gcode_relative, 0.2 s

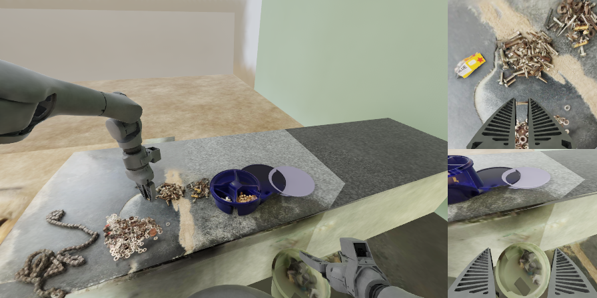R 352 -297 11, 71 1 -71, 1 -100 0, 119. L 558 336 57, 0 0 -100, -46 -89 0, 24. Base. Camera 39 24 638, 84 0 -55, 0 -100 0

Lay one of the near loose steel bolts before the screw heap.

T2 G91 G1 X9.8 Y-22.6 Z-0.6 A0.5 B-0.8 C-7.1 S21.3
